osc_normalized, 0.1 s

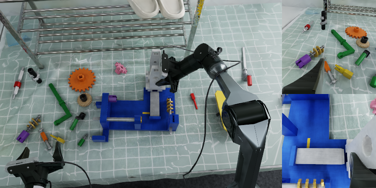R 424 -86 90, 3 63 -77, 100 -7 -2, 12. L 175 314 134, 93 10 -35, 12 -99 4, 95. Camera -8 -1 899, 43 -1 -90, -5 -100 -1

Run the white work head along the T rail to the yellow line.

[0.001, 0.003, 0.001, 0.005, -0.003, 0.000, 1.00, 0.000, 0.000, 0.000, 0.000, 0.000, 0.000, -1.00]
